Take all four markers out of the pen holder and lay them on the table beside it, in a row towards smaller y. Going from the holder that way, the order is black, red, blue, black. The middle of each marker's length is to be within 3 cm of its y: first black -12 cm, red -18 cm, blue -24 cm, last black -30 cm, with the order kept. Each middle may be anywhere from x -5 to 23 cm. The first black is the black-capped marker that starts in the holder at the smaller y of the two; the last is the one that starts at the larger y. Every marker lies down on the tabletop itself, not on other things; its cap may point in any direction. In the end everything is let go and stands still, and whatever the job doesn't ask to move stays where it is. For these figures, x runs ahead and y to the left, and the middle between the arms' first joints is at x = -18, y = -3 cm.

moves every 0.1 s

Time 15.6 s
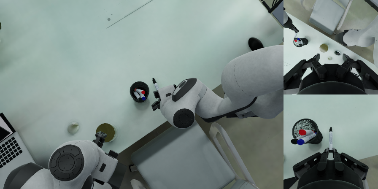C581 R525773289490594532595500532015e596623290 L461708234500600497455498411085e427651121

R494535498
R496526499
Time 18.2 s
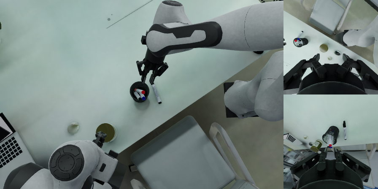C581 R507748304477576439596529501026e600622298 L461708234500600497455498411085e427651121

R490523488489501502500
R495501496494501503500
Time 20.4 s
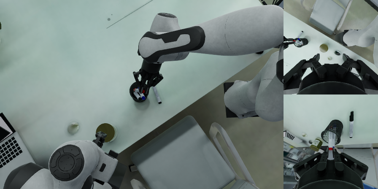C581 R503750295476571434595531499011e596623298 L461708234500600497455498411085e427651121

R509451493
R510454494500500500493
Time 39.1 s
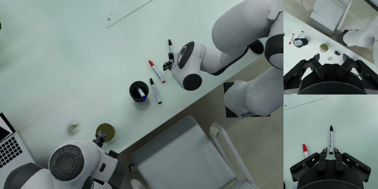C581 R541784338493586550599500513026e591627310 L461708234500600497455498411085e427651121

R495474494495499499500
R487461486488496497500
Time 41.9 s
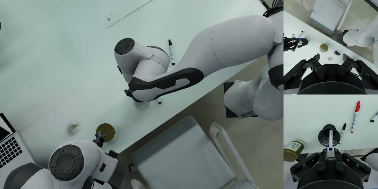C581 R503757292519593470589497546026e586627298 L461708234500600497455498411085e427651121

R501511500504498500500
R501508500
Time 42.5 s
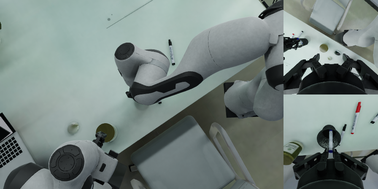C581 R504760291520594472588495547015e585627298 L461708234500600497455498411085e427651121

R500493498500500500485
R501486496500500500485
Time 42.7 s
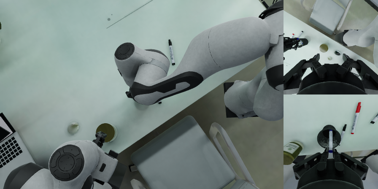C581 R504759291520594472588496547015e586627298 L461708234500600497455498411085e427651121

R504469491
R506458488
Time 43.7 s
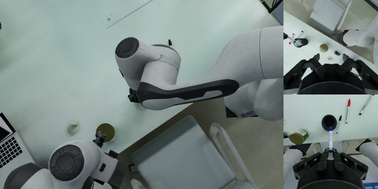C581 R507730283520594472588495547015e604621288 L461708234500600497455498411085e427651121

R499497500
R501497500
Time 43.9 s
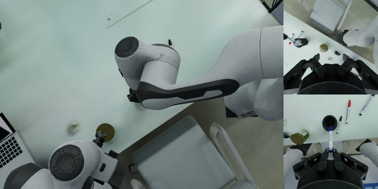C581 R507729283520594472588496547015e604621288 L461708234500600497455498411085e427651121

hold
hold
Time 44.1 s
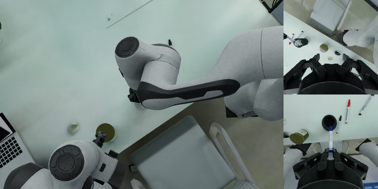C581 R507729283520594472588495547015e604621288 L461708234500600497455498411085e427651121

hold
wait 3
R508504518505501502490
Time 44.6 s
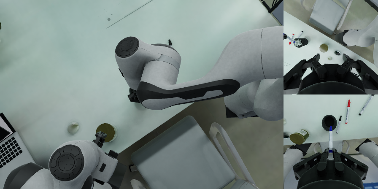C581 R508729284519594473588495547015e605621288 L461708234500600497455498411085e427651121

R517508537509502504490
R526519551511503506490
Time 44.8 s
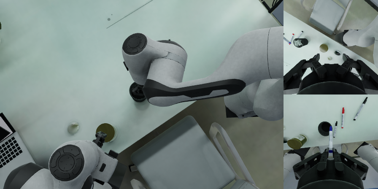C581 R512731293516597480590495544015e609620287 L461708234500600497455498411085e427651121

R527527551511503507490
R524537548513504508490
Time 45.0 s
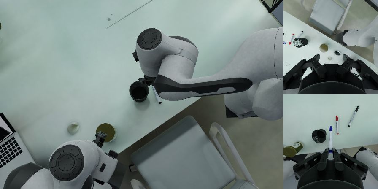C581 R517738304510599488591495541015e613620285 L461708234500600497455498411085e427651121

R523540545513504508490
R521544541513503507490
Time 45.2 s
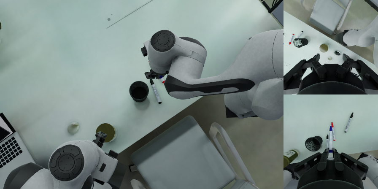C581 R522746313505600497592497538015e615620285 L461708234500600497455498411085e427651121

R520547540513503507490
R516551535513504507490
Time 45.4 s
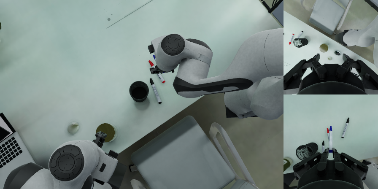C581 R526756321500600506593498535015e612620287 L461708234500600497455498411085e427651121

R514554531512504507490
R510550522510502505490
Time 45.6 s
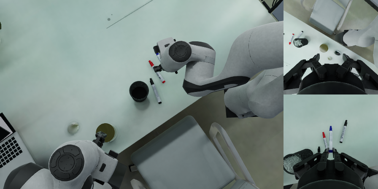C581 R530766326496599514594499533015e605621292 L461708234500600497455498411085e427651121

R507546517508502504490
R503538510506502503490e466515546
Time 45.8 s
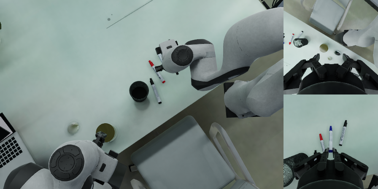C581 R530773328495598519595499532015e599623300 L461708234500600497455498411085e427651121

R503539505503501502490e465518543
R505537502e468518536
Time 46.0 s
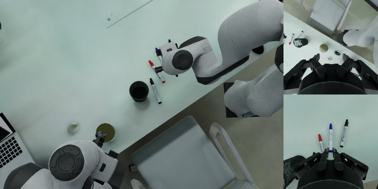C581 R531779329494598520595499532015e594625306 L461708234500600497455498411085e427651121

R504529502e475515526
R499511503501500500514
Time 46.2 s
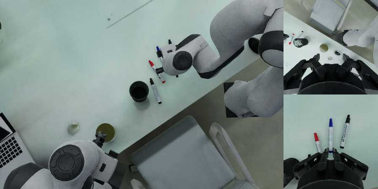C581 R532784329494598519595500532015e589628311 L461708234500600497455498411085e427651121

R498501500501500501511
R500500500501500500511
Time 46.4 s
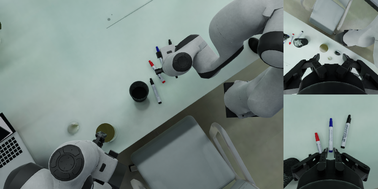C581 R532784329493598520595500532024e589628311 L461708234500600497455498411085e427651121

hold
hold
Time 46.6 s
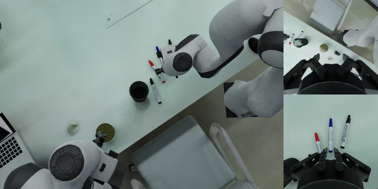C581 R532784329493598520595500532026e589628311 L461708234500600497455498411085e427651121

hold
R500489500
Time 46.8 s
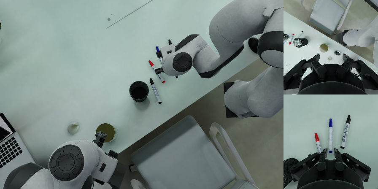C581 R531784329494598520595500532026e590628311 L461708234500600497455498411085e427651121

R500478500
R501459500
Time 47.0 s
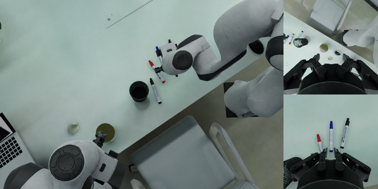C581 R531778330493598521595500532026e594625306 L461708234500600497455498411085e427651121

R503450499
R503444499e555483439
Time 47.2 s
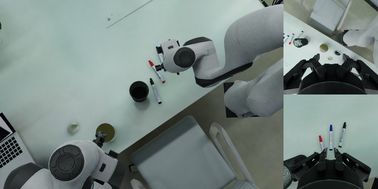C581 R531769330493598521595500532026e603622297 L461708234500600497455498411085e427651121

R503440498e561490444
R502459497e543495464
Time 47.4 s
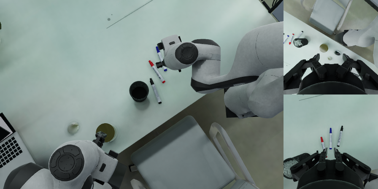C581 R531758330493597522595500532026e612620287 L461708234500600497455498411085e427651121

R502482496
R502507500
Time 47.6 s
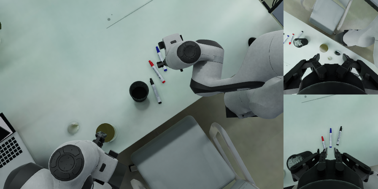C581 R532756329494598521595499532026e616620284 L461708234500600497455498411085e427651121

R500506502
R499499502
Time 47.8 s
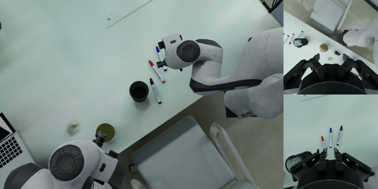C581 R531757329493598520595500532026e615620285 L461708234500600497455498411085e427651121

hold
hold
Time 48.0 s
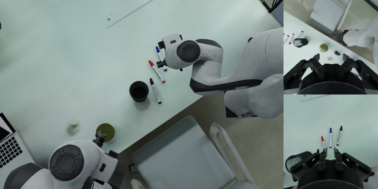C581 R532757329494598520595500532026e615620285 L461708234500600497455498411085e427651121

hold
hold
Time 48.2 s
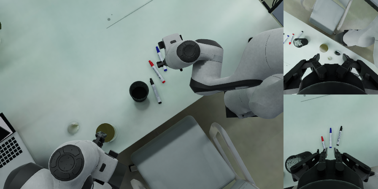C581 R532757329494598521595499532026e615620285 L461708234500600497455498411085e427651121

hold
hold
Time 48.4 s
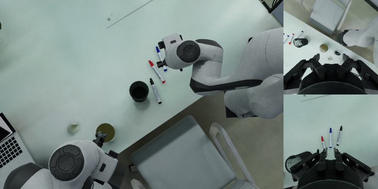C581 R532757329494598521595499532026e615620285 L461708234500600497455498411085e427651121

hold
hold
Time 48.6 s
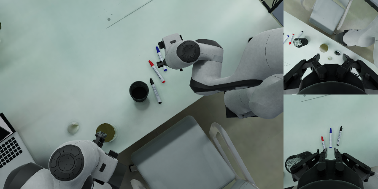C581 R532757329494598521595499532026e615620285 L461708234500600497455498411085e427651121

hold
hold
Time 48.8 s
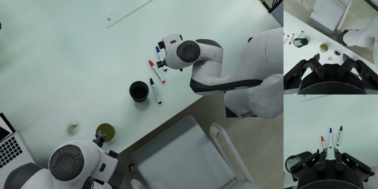C581 R532757329494598521595499532026e615620285 L461708234500600497455498411085e427651121

hold
hold
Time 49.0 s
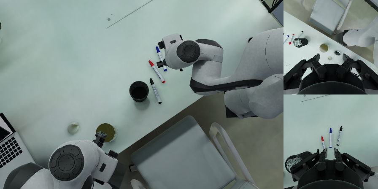C581 R532757329494598521595499532026e615620285 L461708234500600497455498411085e427651121

hold
hold
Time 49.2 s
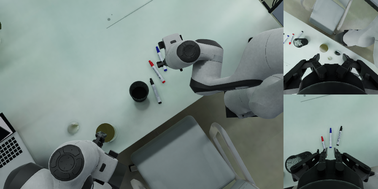C581 R532757329494598521595499532026e615620285 L461708234500600497455498411085e427651121

done
